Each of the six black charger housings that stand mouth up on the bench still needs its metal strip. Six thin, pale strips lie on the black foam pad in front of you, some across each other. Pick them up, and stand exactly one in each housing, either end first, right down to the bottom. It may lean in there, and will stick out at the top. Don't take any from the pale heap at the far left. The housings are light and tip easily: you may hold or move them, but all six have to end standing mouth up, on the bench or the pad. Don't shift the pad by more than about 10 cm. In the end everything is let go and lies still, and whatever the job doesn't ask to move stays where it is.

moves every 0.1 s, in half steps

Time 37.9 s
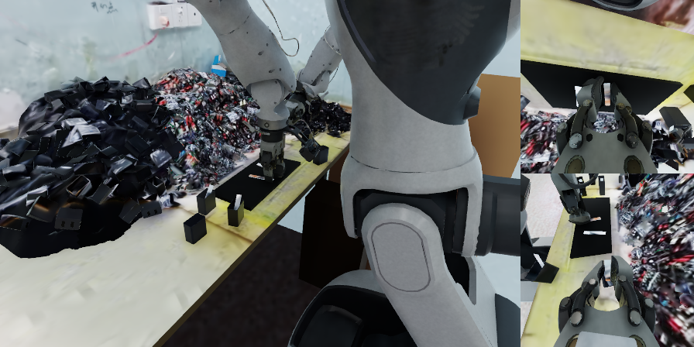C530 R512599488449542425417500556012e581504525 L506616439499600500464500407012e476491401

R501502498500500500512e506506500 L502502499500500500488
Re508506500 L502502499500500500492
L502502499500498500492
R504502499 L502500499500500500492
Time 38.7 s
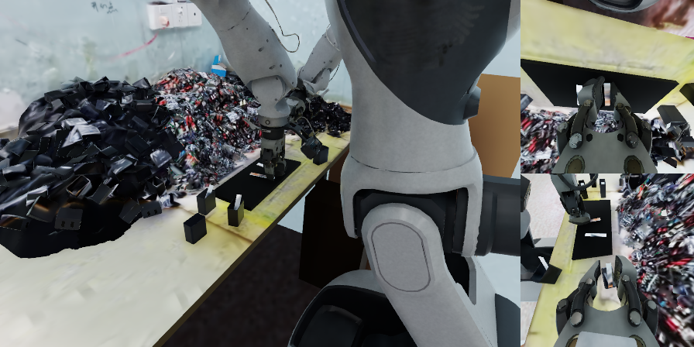C530 R513596487450542424417501556024e584502526 L507613438500600500464499407009e475489400

R499420502 L495426504
R495442504 L496450507
R495478506e521496502 L495482506
Re511506501
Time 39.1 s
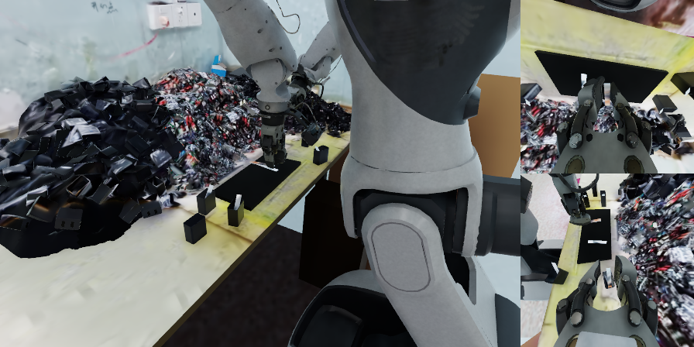C530 R512587487450542424417501556024e590497527 L507605439500600500464500407009e474483399

hold
hold
hold
hold
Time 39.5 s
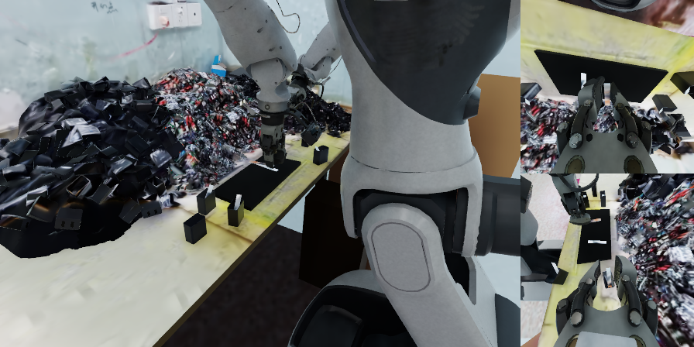C530 R512587487449542425417500556024e589497527 L506605439499600500464500407009e473482398

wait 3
R500502487508486493500 L492490488497488490492
R499506475517472489500 L484478475494476481492
R491504461521468492500 L469470465494470479492
R493510454521468492500 L465466458496470478492
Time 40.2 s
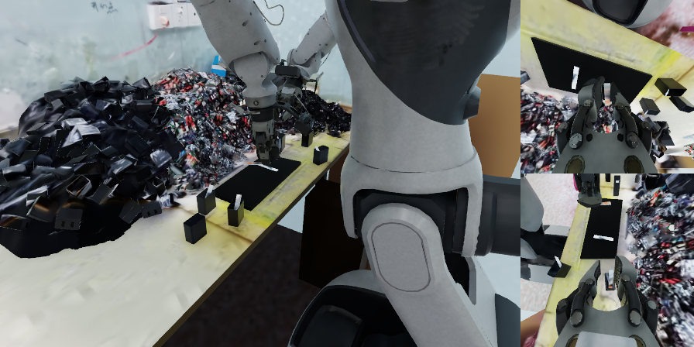C530 R512589482466554423409501541024e583494527 L503600433513599498480500402009e468479389

R496512451521466492500 L461466453496472478492
R494514452523466493500 L460468449498472478492e472470427
R493514454524466495500 L460472451499472477492e476474426
R493514454522466498500 L459474452498472478492
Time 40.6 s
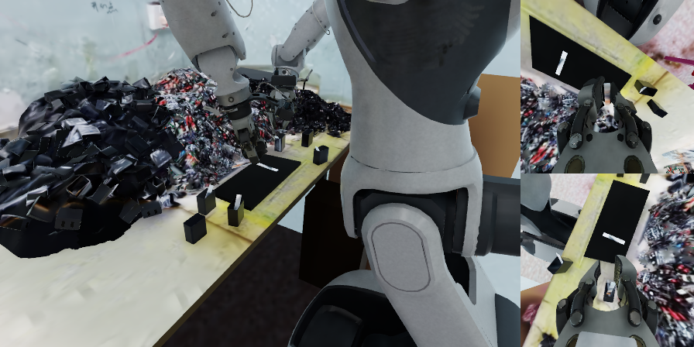C530 R512593473487568428402501518024e571490524 L496593424531595500500500400009e462474373

R494514458522466498500 L461476453499470477492
R496514457522466498500 L461476453502470479492
R494514460523468501500 L463480453502472479492
R495516462523466501500 L464482454504472478492
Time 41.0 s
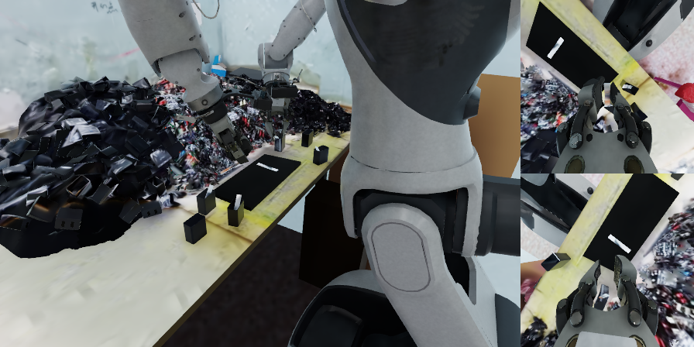C530 R511597466504580440400501495024e560488519 L489588415546588509520500402009e459473357

R496516464521466502500 L462484457506470479492
R496516464522466504500 L462486457506470479492
R497516468523466506500 L465490458506472479492e505506438
R497514468523466506500 L465492458508472479492e508508441
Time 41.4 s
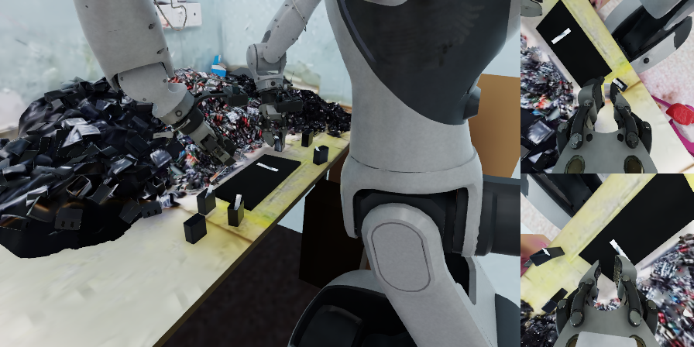C530 R511601460513589456404501472024e549486512 L483585407556579525540500408009e459475342

R498514471523468508500 L467496458509472481492
R498514471521468508500 L467500458509470481492
R496516474520466511500e454484451 L472504460511470480492
R497516476520466511500e456484449 L474508462511472480492
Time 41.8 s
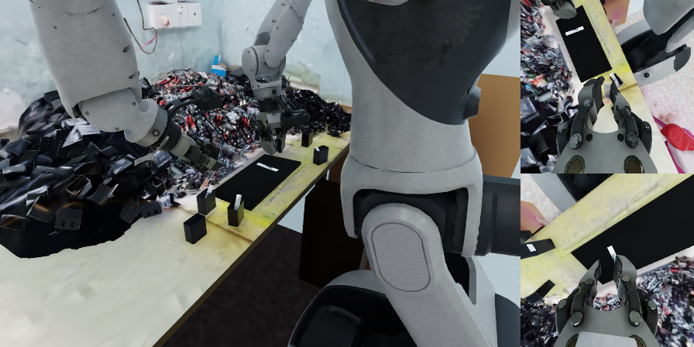C530 R510604455515595474413500451024e541484504 L476583400560567543558501419009e461478330

R503508489512480505500 L486508475505484488492
R501508489511482507500 L487512479505484490492
R498510492514478511500 L486510479511480488492
R500508487511480507500 L487514477507482489492
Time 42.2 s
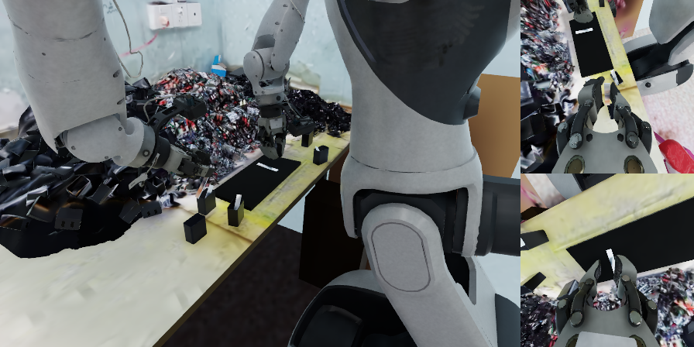C530 R510606453513598484420500440024e537483499 L473584397559560554567501426009e463482326

R500508492511482507500 L492514481507484489492
R498506494509482510500 L494512487510484491492
R500506494509484508500 L496514487506486492492
R501506498508486506500 L497512490506488492492
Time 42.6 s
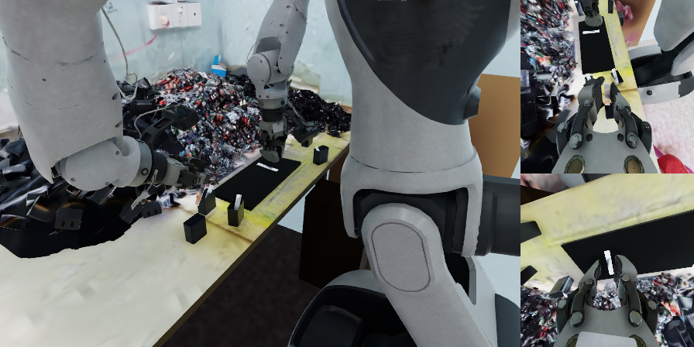C530 R510608452508599493429500430024e534482495 L471586394556552565576500435009e464486323

R501504498505490503500 L498508494505494494492
R502502499506488505500 L498510492505490494492
R498504501509482510500 L496510495510484493492
R501504498510480512500 L497514490512482490492
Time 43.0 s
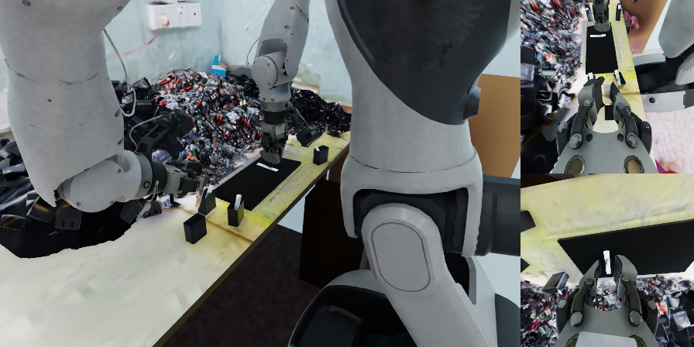C530 R510609452502600498437500423024e533482493 L470587393552545573581501442009e464489321

R503502497506488507500 L500510492506490492492
L503506495
hold
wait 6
R501508502 L493510490
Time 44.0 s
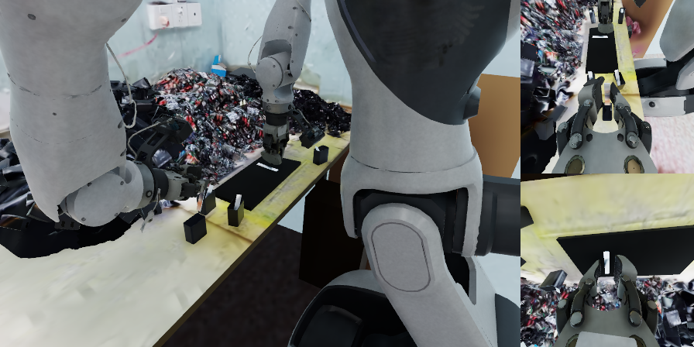C530 R510609452501600500439501421024e532482491 L470588392551542575583500444009e464492322

R501514504500498500500 L486522479
R501520504 L491528484
R502520499 L498528494
R504520499 L499528496
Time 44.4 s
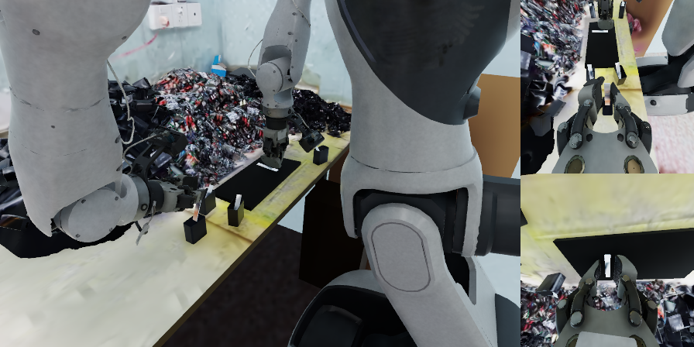C530 R510612452501600500440501420024e531484491 L468593390551542575583500444009e464495324

R502518499 L498530492
R502514499 L498532492
R501512498 L496532493
R499510498 L498524494
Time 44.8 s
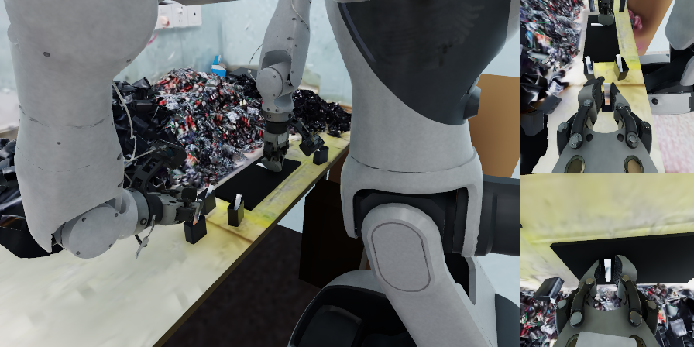C530 R510615452501600500440501420024e531486491 L468599389551543575583500444009e463500327

R500506500 L501516496e503512497
R500504500500500500477 L500506500500500500516e504506493
R500502500500500500477 L499502498498498501516
R500502500500500500489 L499502496498498501512
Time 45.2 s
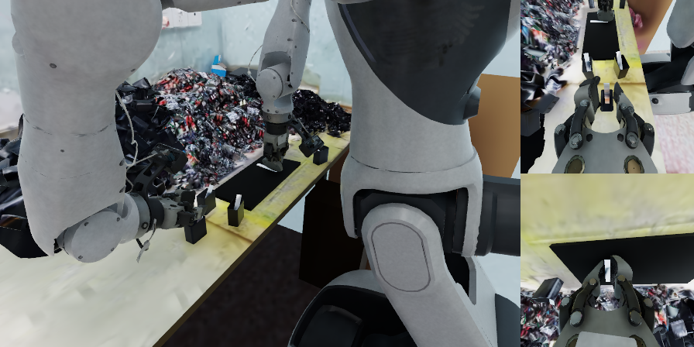C530 R510615452501600500440501420009e531487491 L468601389550543575583499444022e463502327

R500502500500500500493
R500502500500500500493
R500500500500500500493
hold
R500488500 L498486501
R500474500 L498472501
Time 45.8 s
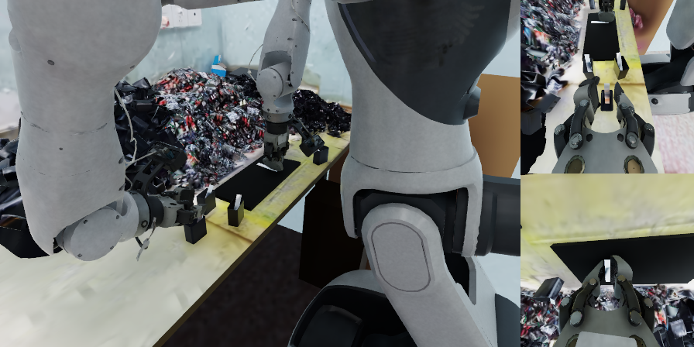C530 R510615452501600500440501420009e531486491 L468600389550543575583499445023e464501326

R498446501 L500442500
R498424499 L502420499
R496448499e518466518 L497446503
R496482499e510492512 L497482503
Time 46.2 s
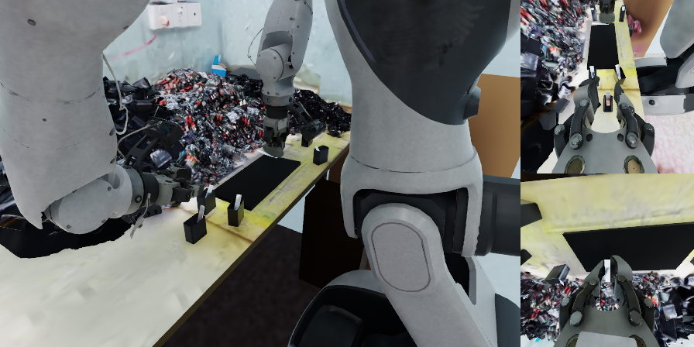C530 R510604452501600501440501420009e533478493 L467588389550543575584500445023e466492319

hold
hold
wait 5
R506486507493514492493 L499490496497500503500
R510472514487526485493 L495480491493500506500
